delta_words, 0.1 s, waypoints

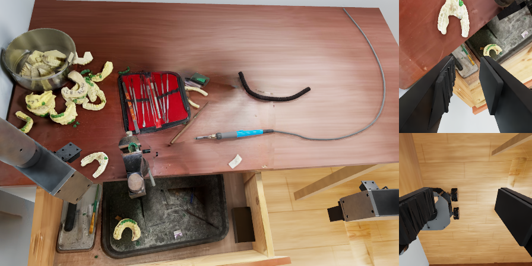R 390 567 80, 0 100 1, 100 0 5, 72. L -211 532 132, 2 100 3, 84 0 -54, 29. Camera 623, 8 90 42, 100 -9 0

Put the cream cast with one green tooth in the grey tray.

L left 10 down 10 away 55 cw 12 open 4
